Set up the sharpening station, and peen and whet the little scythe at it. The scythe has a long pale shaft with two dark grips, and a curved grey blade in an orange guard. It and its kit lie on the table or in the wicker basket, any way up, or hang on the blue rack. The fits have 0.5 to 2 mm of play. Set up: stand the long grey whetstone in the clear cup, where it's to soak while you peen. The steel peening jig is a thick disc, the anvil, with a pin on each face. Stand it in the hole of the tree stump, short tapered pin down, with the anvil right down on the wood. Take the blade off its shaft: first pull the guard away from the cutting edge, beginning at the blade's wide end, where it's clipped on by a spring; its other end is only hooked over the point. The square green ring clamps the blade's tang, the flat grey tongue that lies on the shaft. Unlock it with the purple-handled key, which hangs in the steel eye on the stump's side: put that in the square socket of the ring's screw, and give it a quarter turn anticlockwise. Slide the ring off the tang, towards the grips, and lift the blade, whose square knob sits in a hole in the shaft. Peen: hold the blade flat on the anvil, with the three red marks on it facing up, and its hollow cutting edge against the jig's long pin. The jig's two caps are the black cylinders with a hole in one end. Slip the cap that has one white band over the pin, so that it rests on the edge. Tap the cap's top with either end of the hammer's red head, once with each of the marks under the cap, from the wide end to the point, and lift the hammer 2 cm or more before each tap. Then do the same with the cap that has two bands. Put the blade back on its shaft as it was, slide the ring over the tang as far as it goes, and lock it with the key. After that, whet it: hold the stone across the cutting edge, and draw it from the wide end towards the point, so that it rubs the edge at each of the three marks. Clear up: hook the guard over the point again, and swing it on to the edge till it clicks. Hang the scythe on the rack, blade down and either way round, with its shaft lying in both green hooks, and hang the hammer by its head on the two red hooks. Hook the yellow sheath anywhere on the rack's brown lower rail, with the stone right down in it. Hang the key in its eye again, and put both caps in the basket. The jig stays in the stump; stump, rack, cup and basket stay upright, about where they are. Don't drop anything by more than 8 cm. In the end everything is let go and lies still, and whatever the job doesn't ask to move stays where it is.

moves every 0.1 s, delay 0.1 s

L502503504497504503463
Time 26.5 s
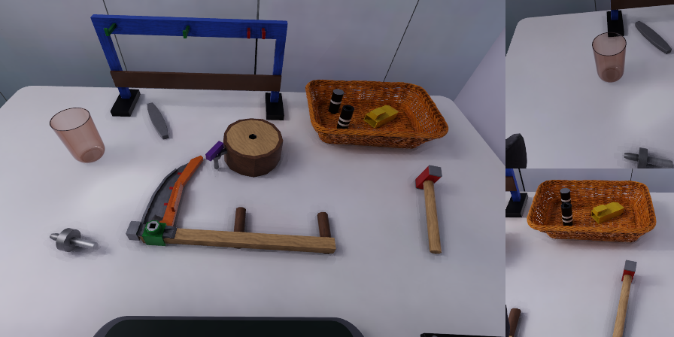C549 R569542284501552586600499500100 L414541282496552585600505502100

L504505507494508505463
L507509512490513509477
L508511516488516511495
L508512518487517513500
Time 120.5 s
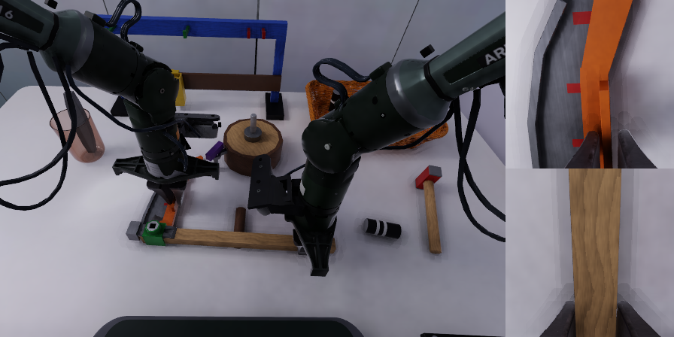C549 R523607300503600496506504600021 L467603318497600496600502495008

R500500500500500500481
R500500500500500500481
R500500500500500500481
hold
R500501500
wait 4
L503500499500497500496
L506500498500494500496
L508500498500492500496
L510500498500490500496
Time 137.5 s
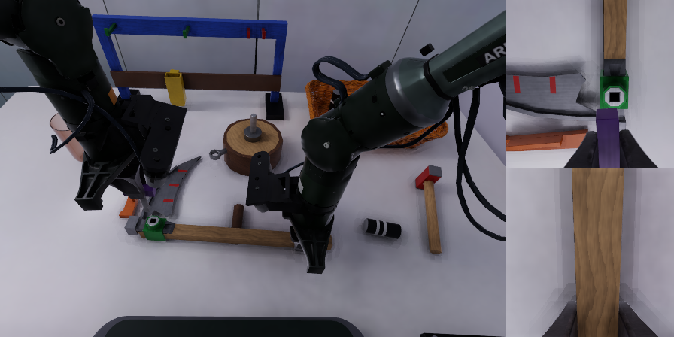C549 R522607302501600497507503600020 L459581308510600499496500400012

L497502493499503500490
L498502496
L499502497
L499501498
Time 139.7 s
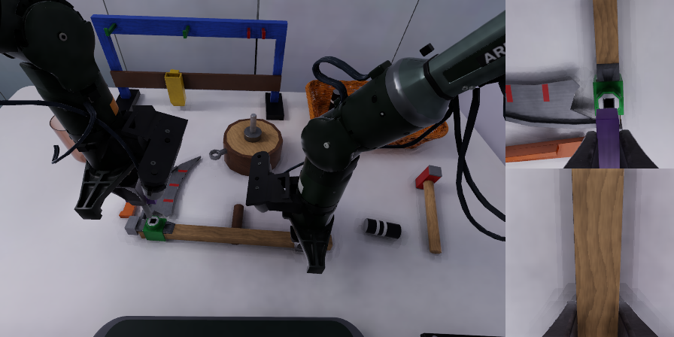C549 R522607302501600497507503600020 L459583307510599499493500400012

L502504498
L502504498
L502504499
L501502499
hold
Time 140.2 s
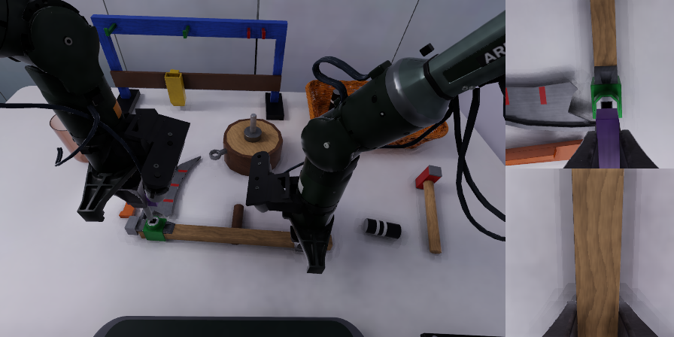C549 R522607302501600497507503600020 L460584306510599498493499400012

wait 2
L501502500
L501504500499500500490
L501505500
L500506500498500501490
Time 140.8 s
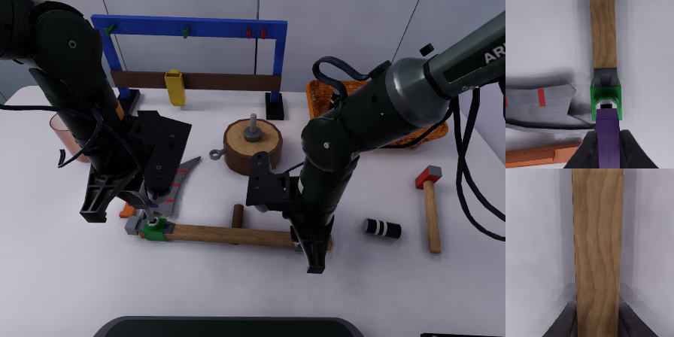C549 R522607302501600497507503600020 L460585306510599498493498400012

L500505501
L500505501498501502490
L500503502
L501501502
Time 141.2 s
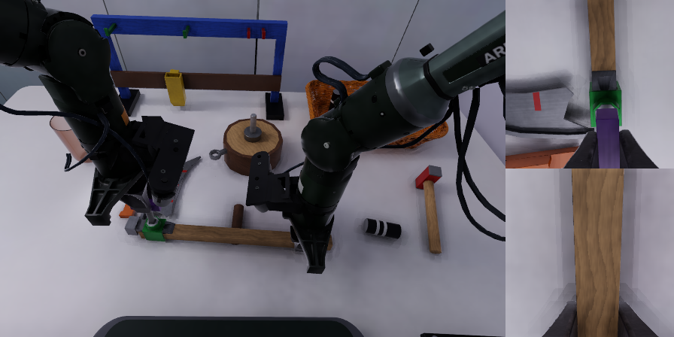C549 R522607302501600497507503600020 L460587306509600496493496400012

L500501501502500499490
L500503500503500498490
L500505499503500498490
L499504499503501498490
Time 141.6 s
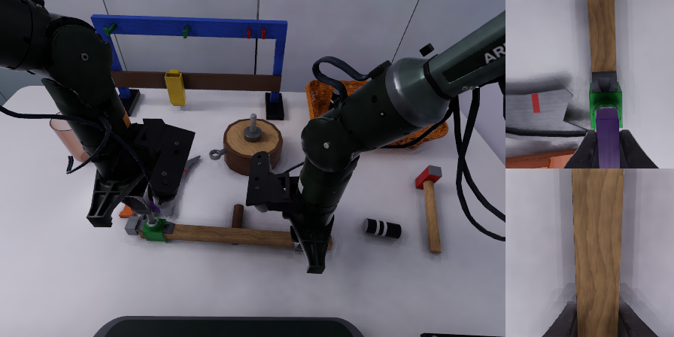C549 R522607302501600497507503600020 L460588306509600496493497400012

L499503499
L500503500
L500503500
L500503500
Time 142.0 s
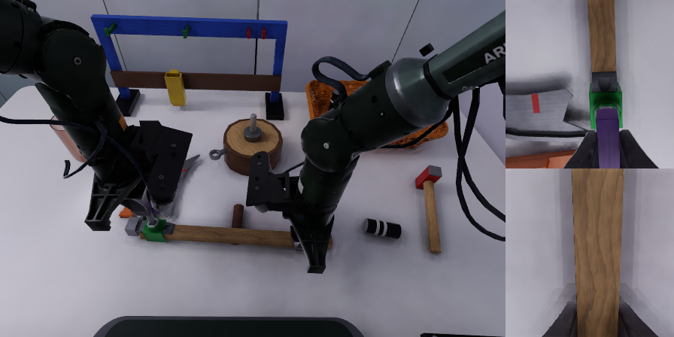C549 R522607302502600497506502600020 L460588305510599498494499400012

L500503501
L500503501
L500503500
L500502501
L500502501
L500502501
L500502501
L500502501
L500501501500495500490
L500500500500489500490
L500499500500482500490
L500498500500478500490
L500498500500476501490
L500498500500475501490
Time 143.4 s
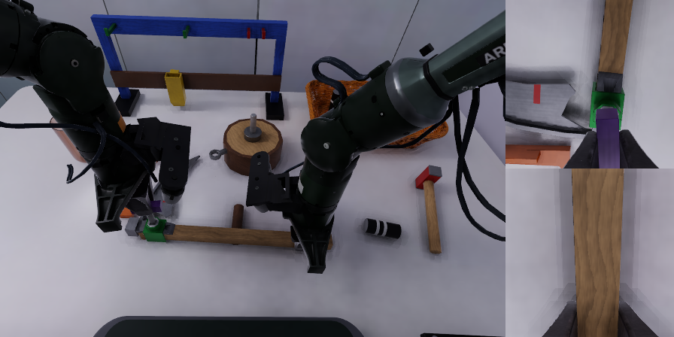C549 R522607302502600497506502600020 L460588305510599500512498401012

L500498500500474501490
L500499500500474500490
L500498500500474500490
L500498500500475500490
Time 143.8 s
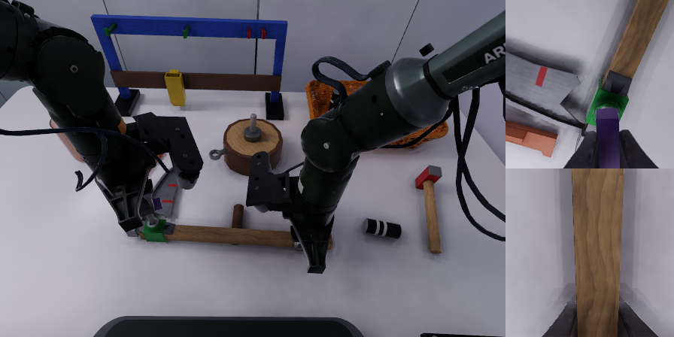C549 R522607302502600497506502600020 L460588305508600502539499408012

L500498500500475500490
L500498500500475500490
L500498500500474500490
L500499500500474500490
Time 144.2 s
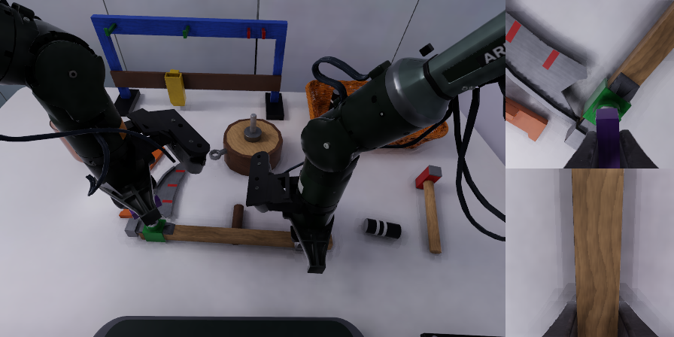C549 R522607302502600497506502600020 L460588305506600504563499423012

L501499500500474500490
L501498500500475500490
L500498500500475501490
L501498500500475501490
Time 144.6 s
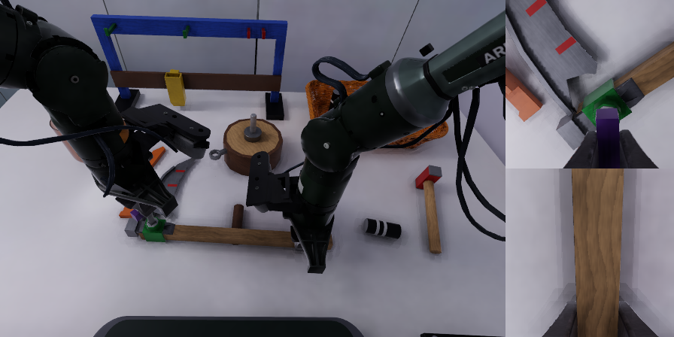C549 R522607302502600497506502600020 L460588305503600506582500443012

L500498500500474500490
L500498500500474500490
L500499500500474501490
L500499500500475501490
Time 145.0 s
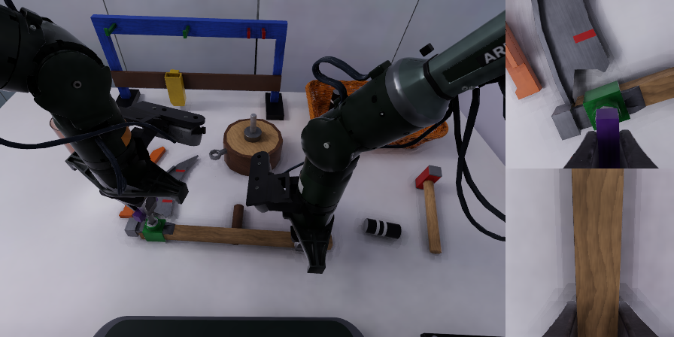C549 R522607302502600497506503600020 L461588304501600507595501469012

L500499500500475501490
L500498500499475501490
L500498500499474501490
L500498500499474501490
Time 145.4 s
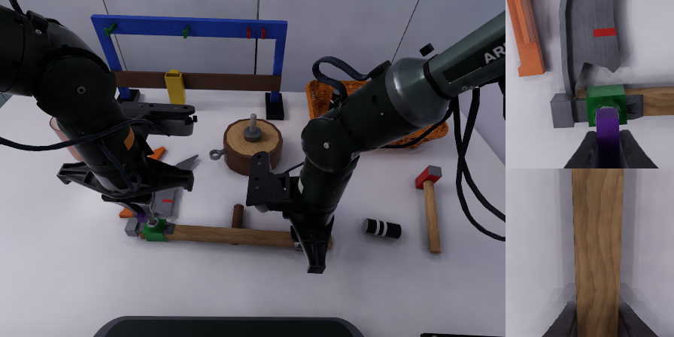C549 R522607302501600497506503600020 L461588304498600507600502496012

L500498500499482501490
L500499500499491501490
L500498500500502501490
L500498500500507501490
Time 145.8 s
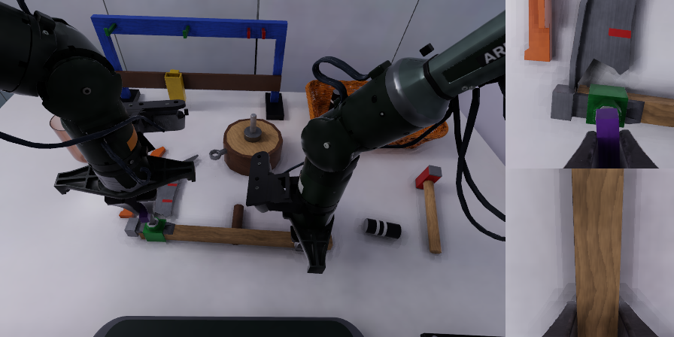C549 R522607302501600497506503600020 L461588304497600507599502513012

L500499500500513501490
L500498501500517501490
L499497501500515499490
L499496501500511498490
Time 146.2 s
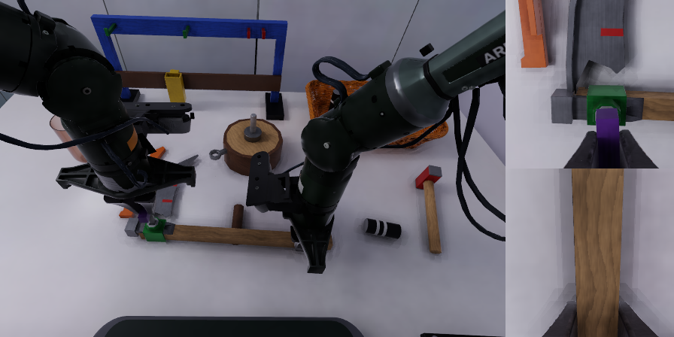C549 R522607302501600497506503600020 L461588304497600507600503500012

L504496500500506497490
L509496500500502498490
L514496500
L518495500
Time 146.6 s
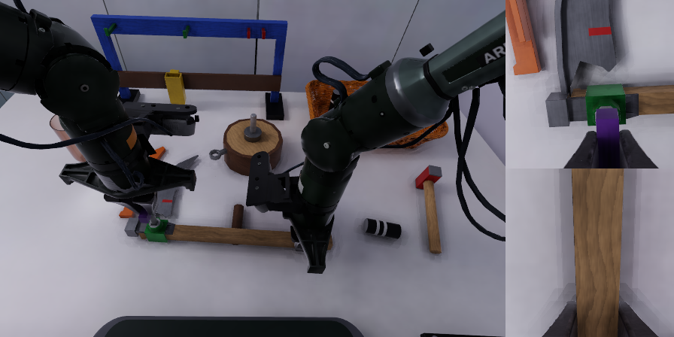C549 R522607302501600497506503600020 L462587304500600507600501493012

L520496500
L520496500
L518496500
L516496500
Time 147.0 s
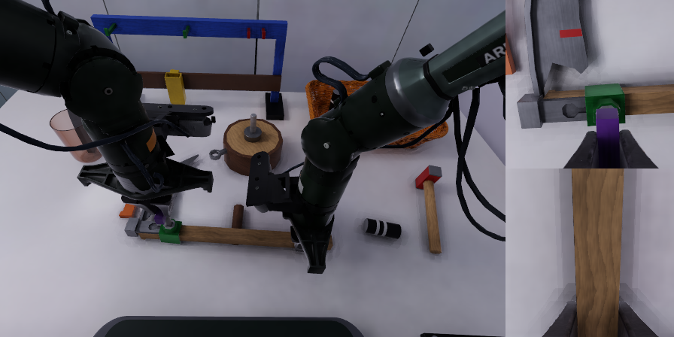C549 R522607302502600497506503600020 L468587303500600507600500493012

L515496501
L509496501
L507496501
L507496502
